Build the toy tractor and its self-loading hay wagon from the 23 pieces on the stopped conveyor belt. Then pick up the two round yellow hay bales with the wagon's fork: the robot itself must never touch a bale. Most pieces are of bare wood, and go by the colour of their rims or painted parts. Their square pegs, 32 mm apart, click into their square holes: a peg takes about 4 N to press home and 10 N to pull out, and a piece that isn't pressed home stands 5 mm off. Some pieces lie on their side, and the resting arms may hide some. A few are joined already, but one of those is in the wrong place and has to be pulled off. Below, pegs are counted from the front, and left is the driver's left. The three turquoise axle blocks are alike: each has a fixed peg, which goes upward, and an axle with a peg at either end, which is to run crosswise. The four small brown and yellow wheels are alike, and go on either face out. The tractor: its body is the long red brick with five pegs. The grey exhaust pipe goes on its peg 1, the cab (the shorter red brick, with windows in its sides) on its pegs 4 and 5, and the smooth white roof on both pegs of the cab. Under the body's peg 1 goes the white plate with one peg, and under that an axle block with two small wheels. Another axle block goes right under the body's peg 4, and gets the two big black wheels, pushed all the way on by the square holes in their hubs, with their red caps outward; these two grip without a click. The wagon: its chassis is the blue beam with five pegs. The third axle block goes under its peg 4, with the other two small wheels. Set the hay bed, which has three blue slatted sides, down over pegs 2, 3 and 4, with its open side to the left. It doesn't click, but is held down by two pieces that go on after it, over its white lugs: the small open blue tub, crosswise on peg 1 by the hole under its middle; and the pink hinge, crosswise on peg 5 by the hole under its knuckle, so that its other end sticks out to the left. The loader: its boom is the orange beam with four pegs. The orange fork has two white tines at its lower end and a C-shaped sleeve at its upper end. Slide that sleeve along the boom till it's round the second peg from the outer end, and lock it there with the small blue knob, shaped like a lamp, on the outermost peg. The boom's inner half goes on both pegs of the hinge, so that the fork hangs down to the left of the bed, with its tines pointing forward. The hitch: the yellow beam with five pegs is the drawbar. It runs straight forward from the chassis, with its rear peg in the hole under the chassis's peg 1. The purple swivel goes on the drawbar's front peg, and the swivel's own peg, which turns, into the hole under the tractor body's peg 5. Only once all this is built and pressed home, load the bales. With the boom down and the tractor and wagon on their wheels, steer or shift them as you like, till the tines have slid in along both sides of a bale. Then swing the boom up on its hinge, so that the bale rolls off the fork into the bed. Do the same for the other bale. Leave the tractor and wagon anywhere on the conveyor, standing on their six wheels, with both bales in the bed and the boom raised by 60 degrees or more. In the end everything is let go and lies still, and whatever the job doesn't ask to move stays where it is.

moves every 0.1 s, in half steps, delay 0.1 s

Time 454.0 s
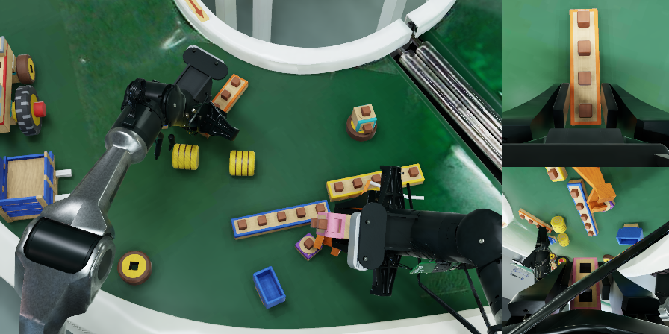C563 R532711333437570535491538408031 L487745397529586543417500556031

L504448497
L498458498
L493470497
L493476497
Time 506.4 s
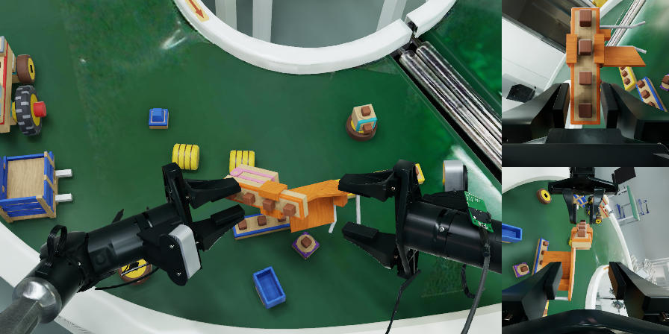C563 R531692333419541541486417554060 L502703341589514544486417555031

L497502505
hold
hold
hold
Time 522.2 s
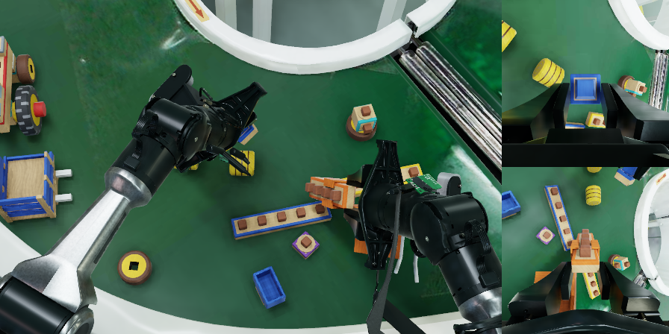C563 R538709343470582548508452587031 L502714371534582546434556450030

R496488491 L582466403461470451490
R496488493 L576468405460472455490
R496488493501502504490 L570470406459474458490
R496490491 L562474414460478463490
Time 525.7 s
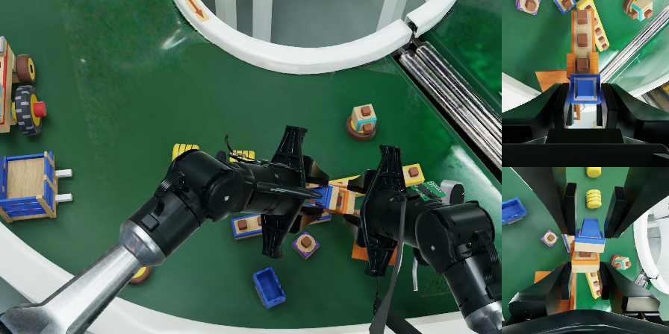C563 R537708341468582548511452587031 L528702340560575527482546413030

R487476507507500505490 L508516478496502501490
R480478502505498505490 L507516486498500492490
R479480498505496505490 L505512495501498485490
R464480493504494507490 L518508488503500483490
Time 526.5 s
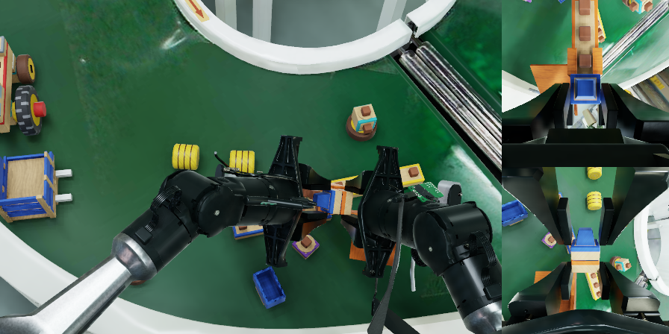C563 R536707340468581548510452587031 L529703339567568530490549413030

R438470484505490513490 L532504475487504499490
R438470484505490515490 L532502475490506500490
R437472482505490513490 L532500475494506501490
R453476489504492509490 L523500483498506500490
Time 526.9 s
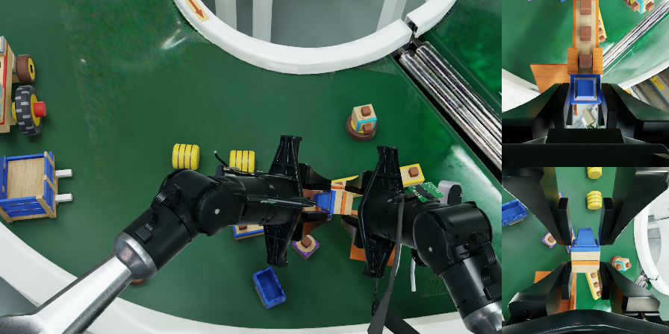C563 R536707340468581548510452587031 L529703339567568529490548413030

R464482493504494507490 L518500488500504498490
R473486495503494505490 L514500491502502498490
R479488496503496504490 L513500495
R479488496503496504490 L513500495
R484490499 L509498496
R490490500 L506498499502500498490
R494492501502498502490 L504498501
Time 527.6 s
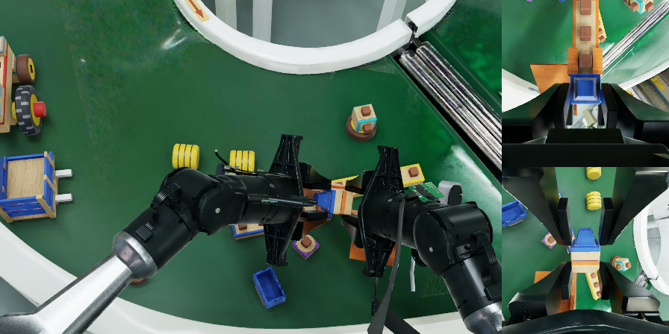C563 R536707340468581549511452587031 L529703339567569529489548413030

R498494502 L500496502
R505496503502500500490 L497496505504498497490
R505498503 L497496505
L497496505
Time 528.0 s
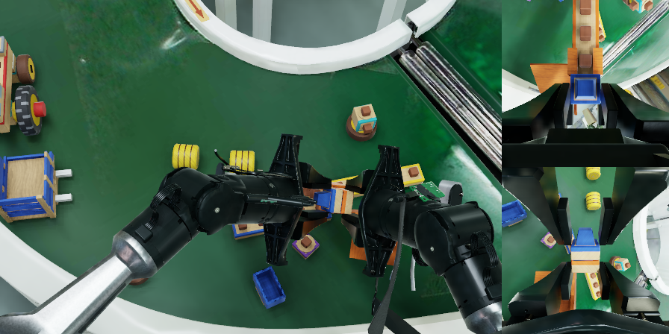C563 R537707340468581549511452587031 L529702339567568530489548413030

L499496504
L498496502
L498496502
L498496502
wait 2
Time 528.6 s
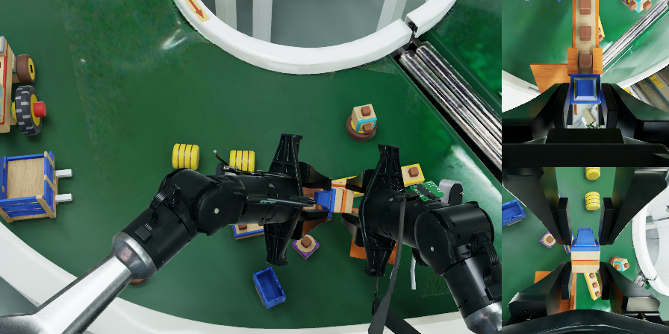C563 R537707341467581549510451587031 L530702339567568530490549413030

hold
R485494495500498502490 L507500493500502500490
R467488490501494506490 L513502485498504500490
R456484487502494508490 L517504484496504499490
R448480484502492510490 L522506479492506500490
R450482484502492510490 L520506479496504501490
R452482485502492510490 L520506479502502500490
R467486490501494506490 L516504487
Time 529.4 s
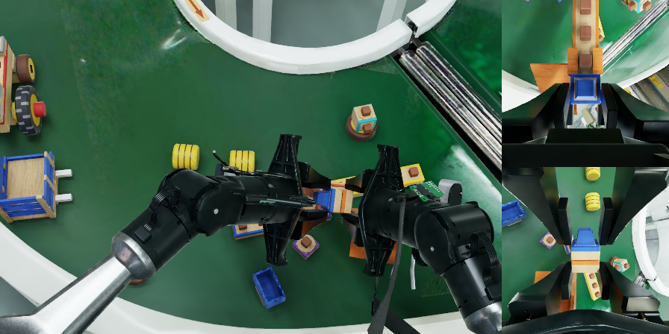C563 R536707341467581549510451587031 L529702339567568531490549413030

R478490494501498504490 L511500492
R487492497 L507500496498504498490
R491494498498500502490 L506500499
R498496500498502502490 L502498500498502500490
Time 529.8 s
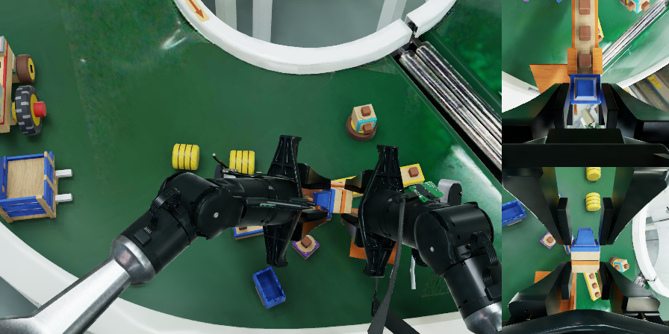C563 R536707341467581549510451587031 L529702339567567531490550414030

R502498500498502500490 L500500502
R504500501 L499500504
R509502502498504498490 L497498505498498502490
R513504503 L497498505
R515504503 L495498505
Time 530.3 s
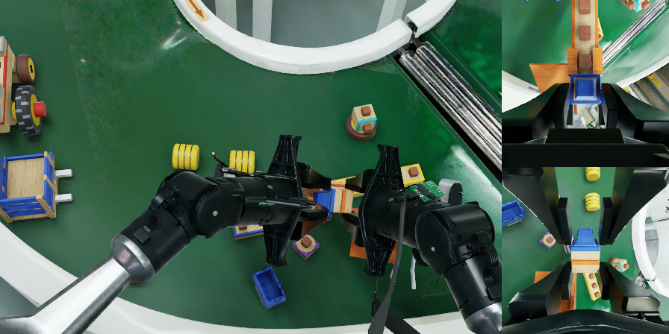C563 R536707341467581549510451587031 L529702339567567531490550414030

R515504503 L495498505
R513504503 L495498505
R513506503 L495500505
R513506503 L495500505
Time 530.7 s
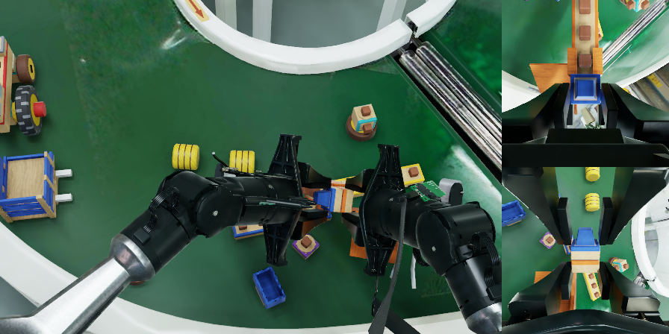C563 R536707341467580549510451587031 L529702339567567531490550414030

R513504501 L495500505
R511504502 L495500503
R508504500 L495500503
R508506500 L495500503
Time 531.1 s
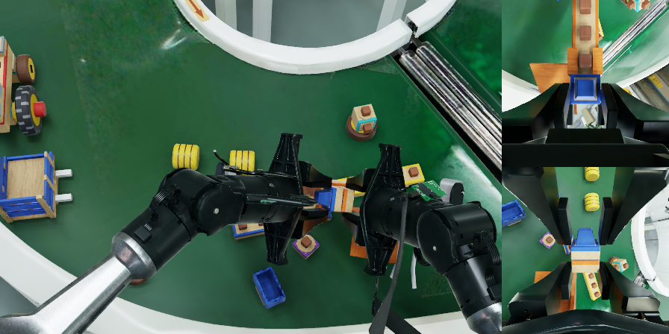C563 R537706341467580549510451587031 L530702339567567531490549414030

R508506500 L495500503
R508504500 L495502503
R498502498 L500502500
R489500498500498500490 L503504495500502500490
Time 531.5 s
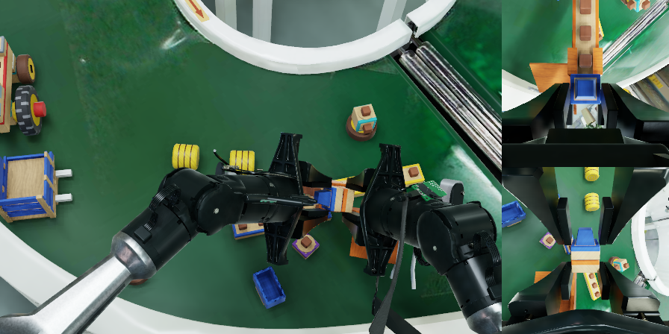C563 R537706341467580549511452587031 L530702339567567530490549413030

R491498498 L503504495
R491500498 L502504498
R491500498 L502504498
R491498498 L504504497
R491500498 L502504498
R491500498 L502504498
R491498498 L502504498
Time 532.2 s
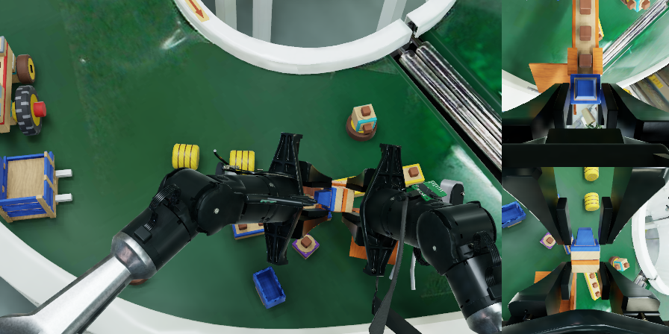C563 R537706341467581549512452587031 L530702339567567530490549414030

R493500497 L502502498
R493500497 L502502498
R494500499 L502502498
R494500499 L502502498
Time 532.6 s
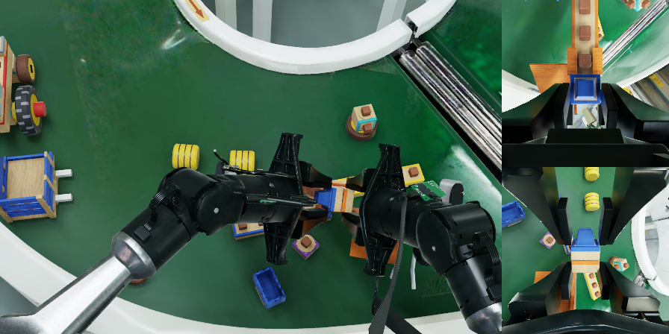C563 R536706341467581549511452587031 L529702339567568530489549414030

R494500499 L502502498
R496498499
R496498499
R496498499
R498498498
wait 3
R498498500500500500522
R498498500500500500522
R498498500500500500517
L504494499
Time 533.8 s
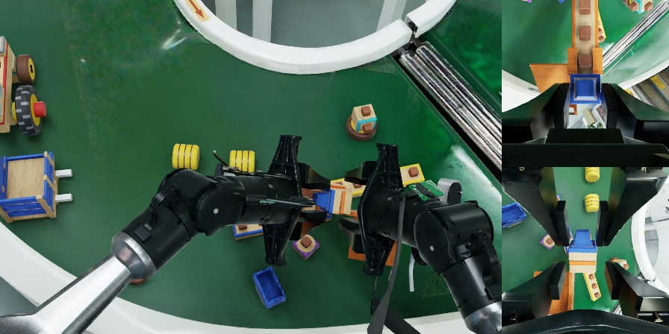C563 R536706341467580549510451587051 L529703339567568530489548413030

L504494499
L502494502
L502494502
R509484486 L502494502
R517464474 L502494502
R520448467497508507500 L494486499506500499490
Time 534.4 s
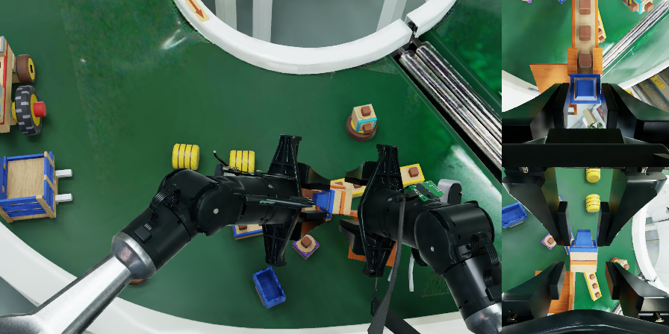C563 R536705339467581549510452587051 L529703339567568530489548413031

R522440467495518513500 L483478497512502500490
R519434465492528528500 L462458492527506501490
R515430464489536537500 L442442485537510503490
R502420469486530552500 L432436487550514504490
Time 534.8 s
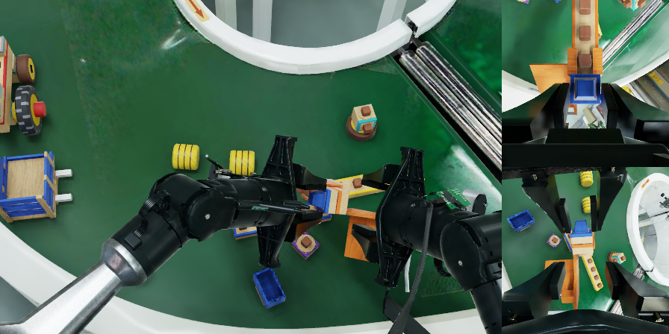C563 R539694334465579551522454586051 L526699338568566533488554417031

R487412474486522562500 L433438493558514506490
R474430495483514567500 L446452505565514509490
R464452514480510570500 L459462517568514511490
R462476534474508573506 L474474534568510514490
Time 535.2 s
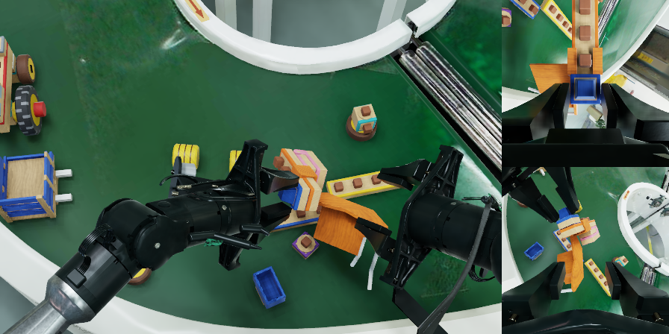C563 R539680331449569552545469584051 L516689336570555545479577439031

R463492548470510574506 L485480548569508516490
R471504557468512572500 L498490562570504520490
R476508562470514572500 L506498568572502524490
R484524573472516571500 L515512574571498528490
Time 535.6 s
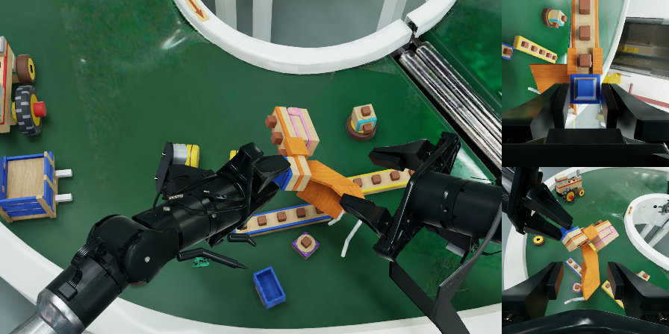C563 R534678337431554548556498583057 L514686343569542559469591472031

R490538580476518570500 L520524576568496533490
R497550572480520559500 L522532569567494535490
R502554561480520553500 L523534563567494539490
R502544540484518542500 L521532553570494543490
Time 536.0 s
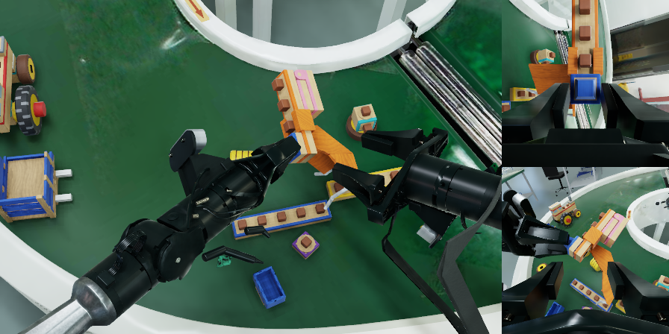C563 R534687349423538551562524575057 L517691354563531571454589503031

R501534526485514536500 L517528543568492543490
R496514511489506527500 L517522525568494543490
R492498500492500520500 L519516510570496543490
R488488492495496517500 L517504492567498539490
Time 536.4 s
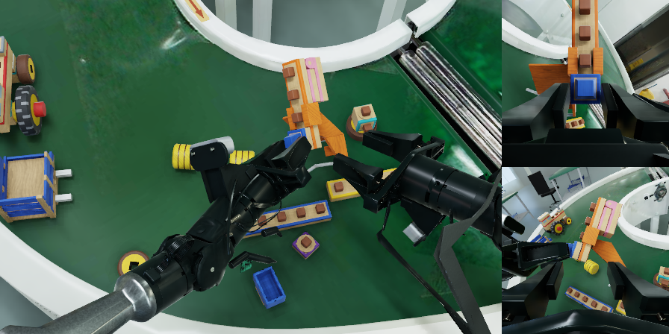C563 R536694355425533557566534567057 L520700360555520581435571526031

R488486490495496517500 L518496480567502537490
R488488490495496517500 L520482467564506532490
R488488490495496517500 L523474461561510528490
R490488490495496513500 L522470457553512522490
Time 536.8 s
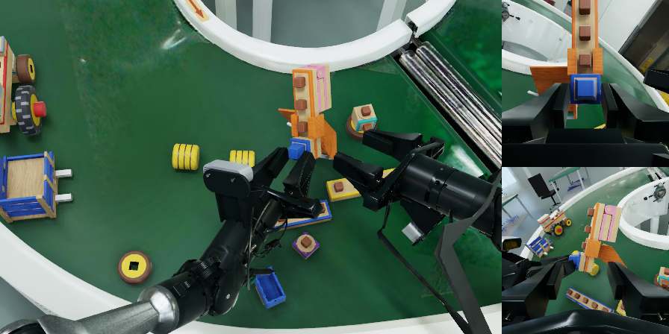C563 R535694355425532558566535567057 L521704358551508585423548542031

R492492489496496509500 L521468455547512519490
R494496493497496507500 L519470465535510511490
R495498495 L518470476526508507490
L515472483519508502490
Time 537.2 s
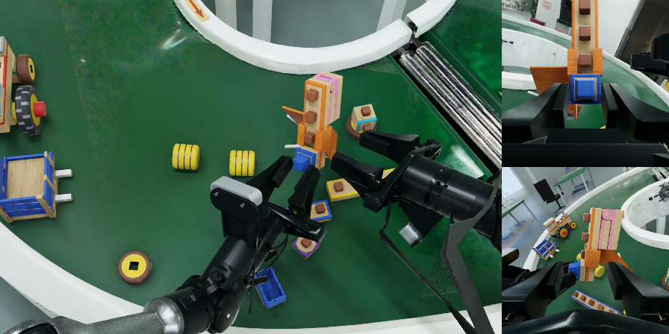C563 R534693354422529556563539567057 L522703354553499584421534550031

L513474485516508501490
L513476485516508501490
L513476485516508501490
L510480488513506501490
